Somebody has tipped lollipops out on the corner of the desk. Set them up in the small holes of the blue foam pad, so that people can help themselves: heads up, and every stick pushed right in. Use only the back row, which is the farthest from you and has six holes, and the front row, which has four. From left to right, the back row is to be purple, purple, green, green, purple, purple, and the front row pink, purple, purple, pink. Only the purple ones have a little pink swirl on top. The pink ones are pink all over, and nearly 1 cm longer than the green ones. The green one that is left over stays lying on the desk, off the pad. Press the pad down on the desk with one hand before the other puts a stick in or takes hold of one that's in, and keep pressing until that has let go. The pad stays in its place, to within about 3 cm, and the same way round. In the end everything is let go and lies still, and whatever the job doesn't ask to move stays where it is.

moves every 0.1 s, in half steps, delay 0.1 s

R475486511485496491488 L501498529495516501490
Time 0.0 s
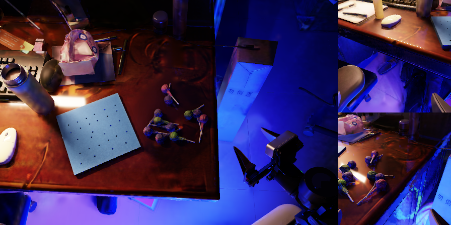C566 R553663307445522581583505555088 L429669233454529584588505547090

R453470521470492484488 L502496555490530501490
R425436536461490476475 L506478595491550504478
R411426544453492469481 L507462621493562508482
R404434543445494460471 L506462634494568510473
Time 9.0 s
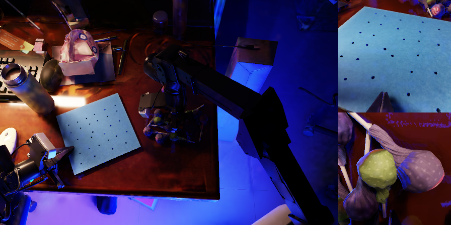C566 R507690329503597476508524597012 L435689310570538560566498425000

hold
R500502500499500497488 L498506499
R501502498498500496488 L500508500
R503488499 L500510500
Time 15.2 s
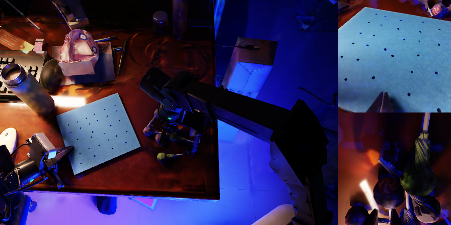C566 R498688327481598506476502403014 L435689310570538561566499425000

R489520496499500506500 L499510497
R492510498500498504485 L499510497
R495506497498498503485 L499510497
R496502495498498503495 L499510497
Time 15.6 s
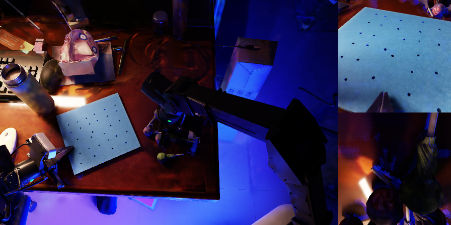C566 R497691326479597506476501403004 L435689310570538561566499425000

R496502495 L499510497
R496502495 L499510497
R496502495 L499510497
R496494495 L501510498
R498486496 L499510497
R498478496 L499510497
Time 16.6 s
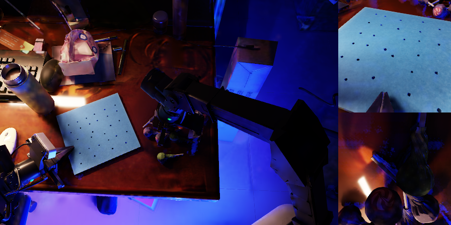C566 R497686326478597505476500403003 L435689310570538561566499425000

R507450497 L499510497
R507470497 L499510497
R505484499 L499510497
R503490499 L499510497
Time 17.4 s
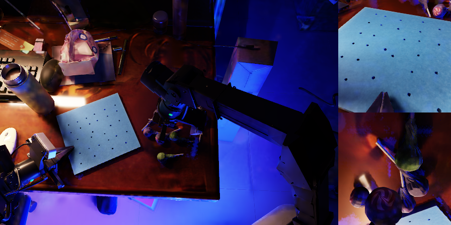C566 R497679326478597505477500403003 L435689310570538561566499425000

R500494500 L499510497
L499510497
L499510497
L499510497
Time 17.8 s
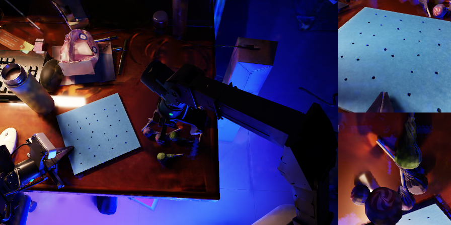C566 R497679325478597505477500403003 L435689310570538561566499425000

L499510497
R490494501508480502498 L499510497
R478488501515460507498 L499510497
R461480502526432511498 L499510497
R448476501534414513498 L499510497
R443474501541406513498 L499510497
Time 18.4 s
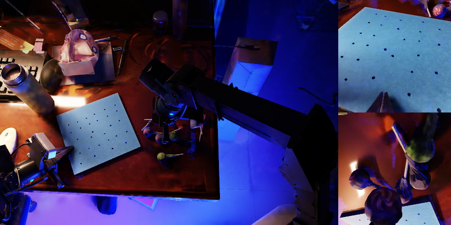C566 R494677326472596507504509400003 L435689310570538561566499425000

R442472503546404513498 L499510497
R442470503550404514498 L499510497
R441470504553404513498 L501510498
R440472503557406513498 L499510497
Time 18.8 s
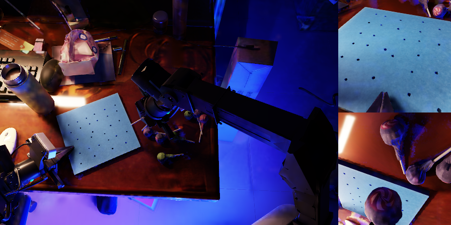C566 R484672326459590511556535425003 L435689310570538561566499425000

R440474503560408513498 L499510497
R437480504563410512498 L499510497
R435486503566412511498 L499510497
R431492503569416513498 L499510497
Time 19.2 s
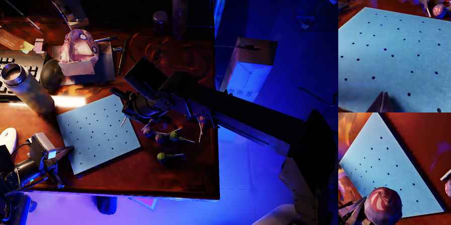C566 R474667326445582514580557481003 L435689310570538561566499425000

R429492502572418515498 L499510497
R425498501576420517498 L499510497
R424504503579422517498 L499510497
R419510503582428519498 L499510497
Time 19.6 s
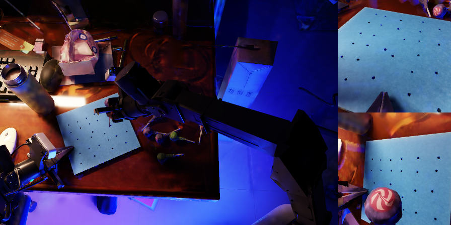C566 R461666327430570516568557546003 L435689310570538561566499425000

R416510501583432522498 L499510497
R411514500586436524498 L499510497
R409514499590438526498 L499510497
R409520504575452522498 L499510497
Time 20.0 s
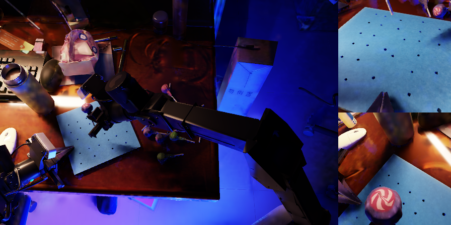C566 R447670327417554514534529590003 L435689310570538561566499425000

R411528505557466518498 L501510498
R430532504531482511498 L499510497
R448532501515492507498 L499510497
R471514501504498505498 L499510497
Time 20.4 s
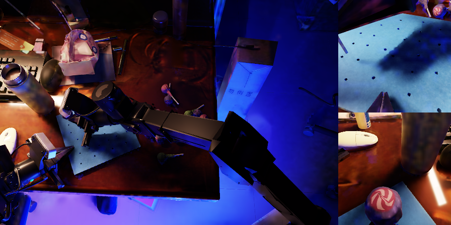C566 R433677327411544511514502599003 L435689310570538561566499425000

R486500503 L499510497
R493496503 L499510497
R496498502 L499510497
R496502502 L499510497
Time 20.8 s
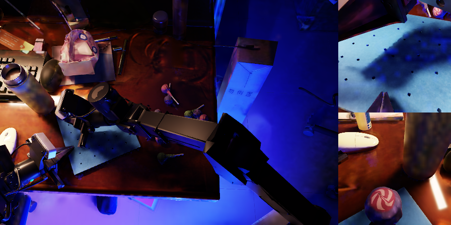C566 R431677327411543511513501599003 L435689310570538561566499425000

R496502502 L499510497
L499510497
L499510497
L499510497
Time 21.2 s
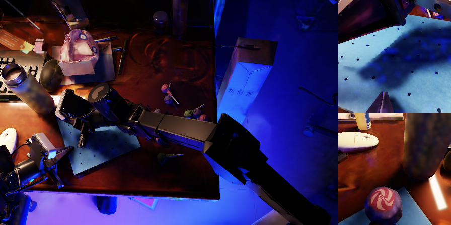C566 R430678327410543511513501599003 L435689310570538561566499425000

L499510497
L499510497
L501510498
R489502503500498500498 L499510497
R479502504500496500498 L499510497
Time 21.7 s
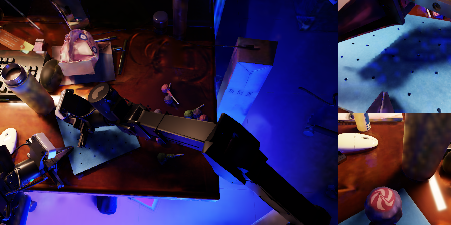C566 R430677328410542512513501599003 L435689310570538561566499425000

R486514501 L499510497
R493522496 L499510497
R499524495 L499510497
R500522496 L499510497
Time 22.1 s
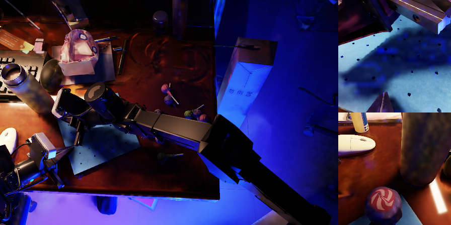C566 R427679329410542511513501599003 L435689310570538561566499425000

R501520494 L499510497
R501526494 L499510497
R503526495 L499510497
R506524494 L501510498
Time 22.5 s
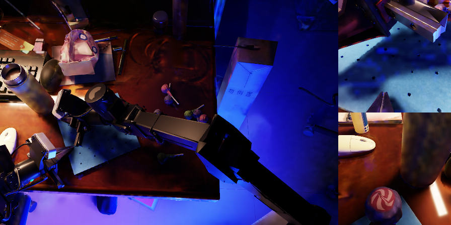C566 R426680329409540511512500599003 L435689310570538561566499425000

R507524492497498493498 L499510497
R507524492497498493498 L499510497
R506524494497498493498 L499510497
R506524494497498493498 L499510497
R506524494497498493498 L499510497
R506522494497498493498 L499510497
R506522494497498493498 L499510497
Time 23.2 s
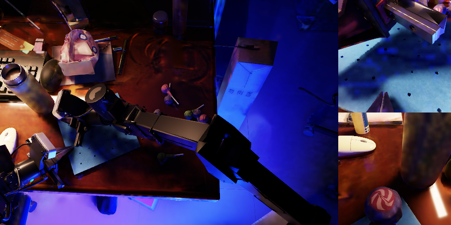C566 R426680329409539511512500599003 L435689310570538561566499425000

R506522494497498493498 L499510497
R506520494497500493498 L499510497
R505512496498500496498 L499510497
R504504498 L499510497
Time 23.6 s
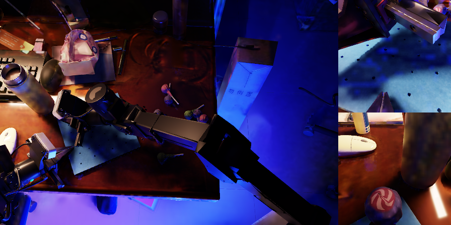C566 R426680329408539511511499599003 L435689310570538561566499425000

R503498499 L501510498
R501492498499500497498 L501510498
R500486500 L499510497
R499480502502500501498 L499510497
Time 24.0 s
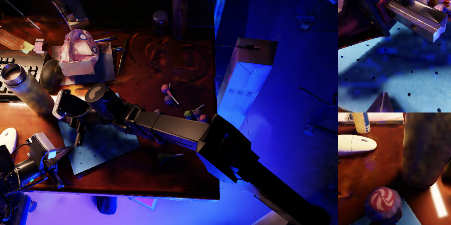C566 R426680329409540510511500599003 L435689310570538561566499425000

R500480500 L499510497
R500482500 L499510497
R499482502 L499510497
R497482501 L499510497
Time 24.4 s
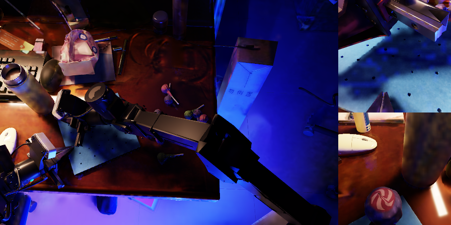C566 R427680329409541510511500599003 L435689310570538561566499425000

R499482502 L499510497
R497482501 L499510497
R497482501 L499510497
R497484501 L499510497
R496484502 L499510497
R496484502 L499510497
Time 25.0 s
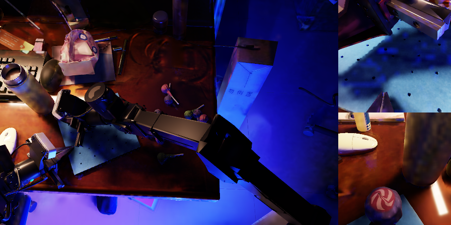C566 R427680328409541510511500599003 L435689310570538561566499425000

R496486502 L499510497
R496486502 L499510497
R496486502 L499510497
R498488503 L501510498
R498488503 L499510497
R498490503 L499510497
R498494503 L499510497
R499496502 L499510497
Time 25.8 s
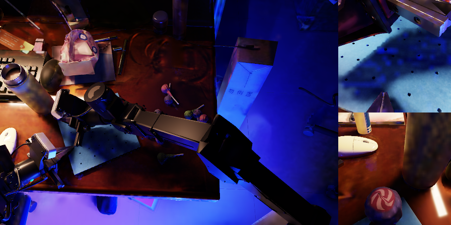C566 R426678328409540510511500599003 L435689310570538561566499425000

R501498503 L499510497
L499510497
L499510497
L501510498
L499510497
R502502497 L499510497
R507502492 L499510497
R506508494 L499510497
R504514498 L499510497
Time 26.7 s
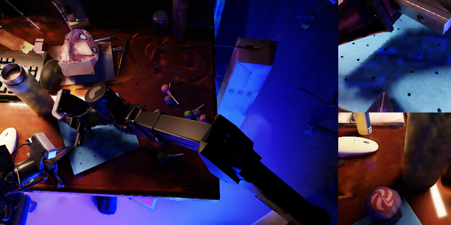C566 R427678328409540510511499599003 L435689310570538561566499425000

R501520498 L499510497
R501524498 L499510497
R501528498 L499510497
R501534498 L499510497
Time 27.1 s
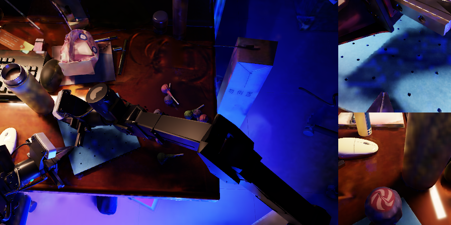C566 R427678328408538511511499599003 L435689310570538561566499425000

R503534499 L501510498
R504526498 L499510497
R502520497 L499510497
R503520499 L499510497
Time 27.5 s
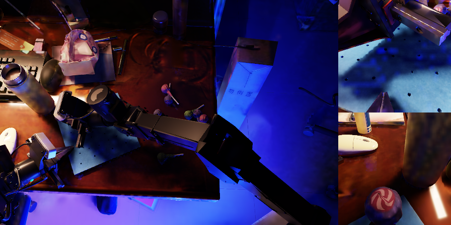C566 R427680328408538511511499599003 L435689310570538561566499425000

R503520499 L499510497
R503520499 L499510497
R503518499 L499510497
R503516499 L499510497
R501510498 L499510497
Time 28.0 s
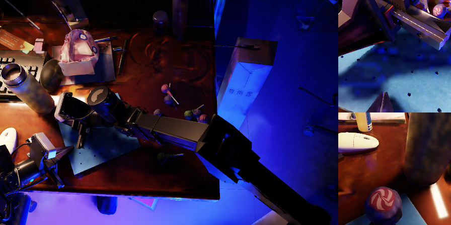C566 R427681328408539510510499599003 L435689310570538561566499425000

R501504498 L501510498
R501504498 L500510496
R501504498 L499510497
R501504498 L499510497
L499510497
R500504500 L499510497
R500506500 L499510497
R502506501 L499510497
R502506501 L500510496
R500504500498500499514 L500510496
R500504500498500499513 L499510497
R500504500498500499510 L501510498
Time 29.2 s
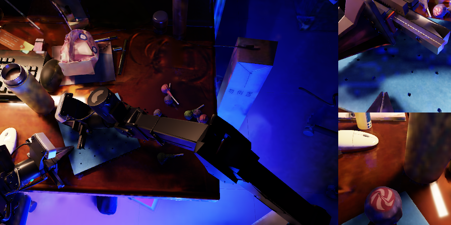C566 R427683328409540510511499599009 L435689310570538561566499425000

R499494502 L502510497
R499490502 L499510497
R497490501 L499510497
R517484499 L499510497
R537478497 L499510497
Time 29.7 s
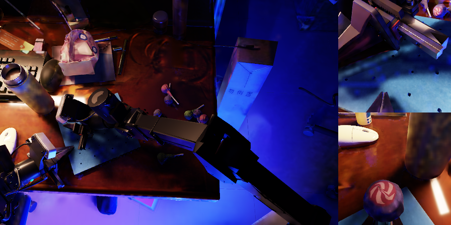C566 R428684327409541510511500599014 L435689310570538561566499425000

R558462497492504498500 L499510497
R567448501483508494500 L499510497
R574446500456522480500 L499510497
R579454501435532468500 L499510497
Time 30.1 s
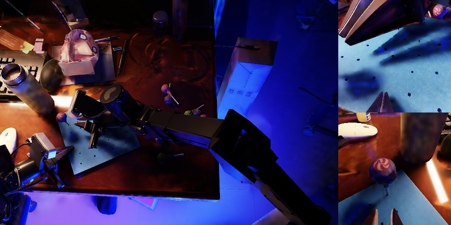C566 R439678327412545511516507598014 L435689310570538561566499425000

R584466499424544459500 L499510497
R586474500422550455500 L499510497
R584482499423556456500 L499510497
R585488498425560458500 L499510497
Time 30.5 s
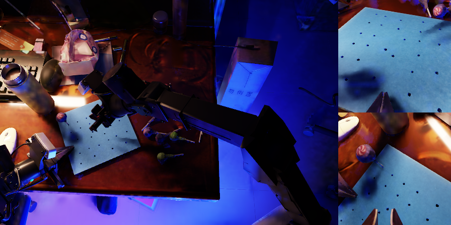C566 R452671329427568508546540579014 L435689310570538561566499425000

R584498497429566460500 L500510496
R581504497433570460500 L500510496
R579520496436574459500 L499510497
R580526494438576460500 L499510497
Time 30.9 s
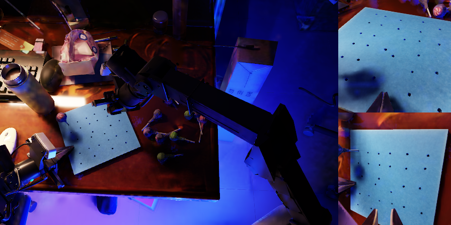C566 R466668330446584502580550534014 L435689310570538561566499425000

R576528497442580461500 L500510496
R574528498446582461500 L500510496
R573530495451582461500 L499510497
R571528494454580461500 L499510497
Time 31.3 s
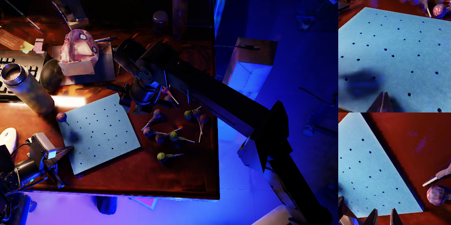C566 R478672330465593494591533476014 L435689310570538561566499425000

R559522496464566467500 L499510497
R548518494473552472500 L500510496
R530510492484530481500 L500510496
R516506493492514490500 L500510496
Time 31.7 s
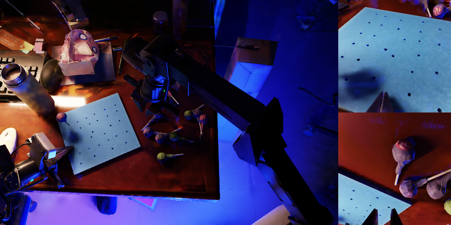C566 R487675331477596486579510439014 L435689310570538561566499425000

R510504495496504495500 L499510497
R509504493 L499510497
R506500494 L500510496
R506498494 L500510496
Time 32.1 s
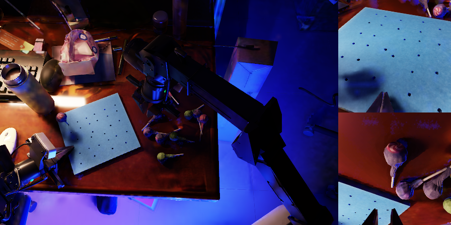C566 R488676330479597485576507436014 L435689310570538561566499425000

R505496496 L499510497
R504496498 L499510497
L502510497
L500510496
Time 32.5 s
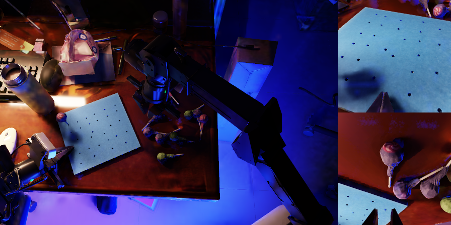C566 R488676330479597484576506436014 L435689310570538561566499425000

L499510497
R500516500498504496500 L499510497
R500534500494508494500 L500510496
R500556500491510492500 L499510497
R498572499489510491500 L499510497
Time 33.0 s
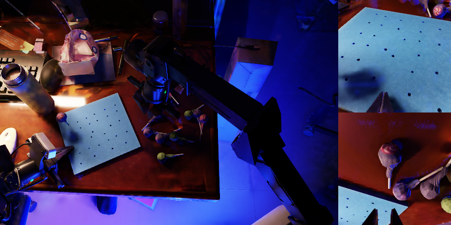C566 R488677330480597484575504434014 L435689310570538561566499425000

R498568499492506493500 L500510496
R498558499 L500510496
R497540501 L499510497
R497530501 L499510497
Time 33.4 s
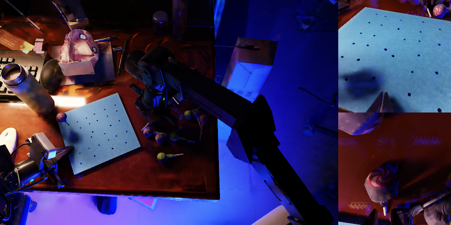C566 R489688329484597481572498431014 L435689310570538561566499425000

R498518499500500500485 L500510496
R501514498498500499485 L500510496
R500494500499500502495 L500510496
R500480500 L502510497
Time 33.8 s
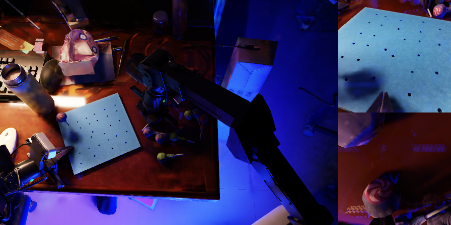C566 R489690330483597481572499431002 L435689310570538561566499425000

R502458501501500503500 L500510496
R505442503502500504500 L499510497
R507448504 L499510497
R505460503501500503498 L500510496
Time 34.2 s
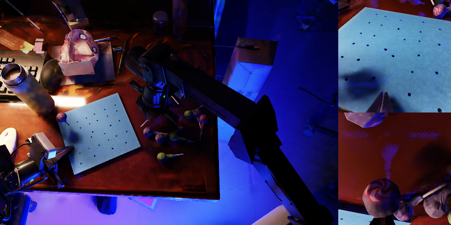C566 R488682330482597482572501431002 L435689310570538561566499425000

R505484499 L500510496
R504496498 L500510496
L500510496
L502510497
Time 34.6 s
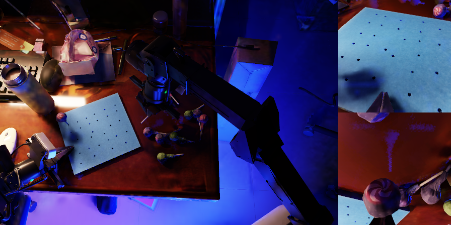C566 R489678331481597483572502431002 L435689310570538561566499425000

L500510496
L499510497
L499510497
L500510496
L500510496
R488494500507484509498 L500510496
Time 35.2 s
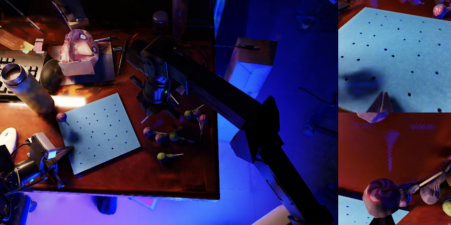C566 R489678331481597483572502431002 L435689310570538561566499425000

R477488500516468516498 L500510496
R460476501526444530498 L499510497
R445468502536426538498 L500510496
R438464502543418542498 L500510496
